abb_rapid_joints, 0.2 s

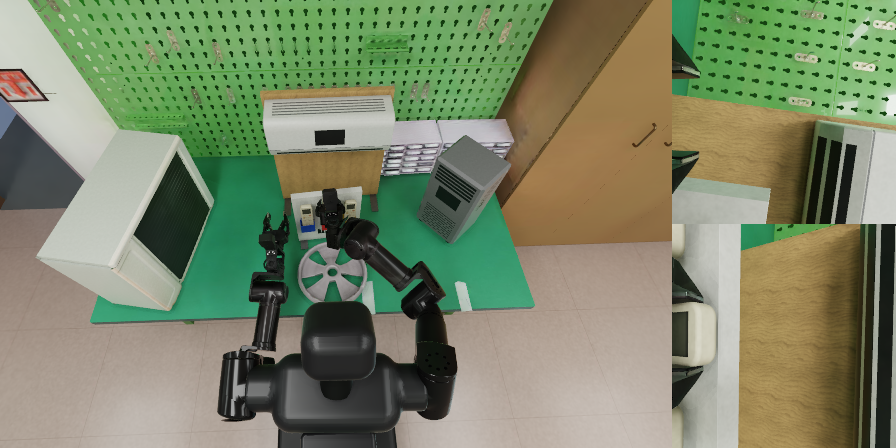R joints -54 -12 52 -85 -72 37 -58, 656 27 313, 89 10 -44, 12 -99 1, 46. L joints -8 5 -5 -90 12 1 7, 639 230 254, 99 4 11, 2 -99 13, 55. Camera -94 -1 1394, 52 0 -86, 0 -100 0
T_ROB_R: MoveAbsJ [-54.3,-11.5,52.0,-85.4,-72.3,37.3,-58.2], vmax, fine, tool0;
T_ROB_R: g_MoveTo 46.3;
T_ROB_L: MoveAbsJ [-8.2,4.9,-5.0,-89.9,12.4,1.0,7.1], vmax, fine, tool0;
T_ROB_L: g_MoveTo 55.2;

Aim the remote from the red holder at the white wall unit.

T_ROB_R: MoveAbsJ [-57.1,-12.9,53.6,-87.5,-77.2,36.9,-61.2], vmax, fine, tool0;
T_ROB_R: g_MoveTo 1.5;
T_ROB_L: MoveAbsJ [-8.3,4.7,-4.9,-89.8,12.2,1.0,7.0], vmax, fine, tool0;
T_ROB_L: g_MoveTo 12.0;
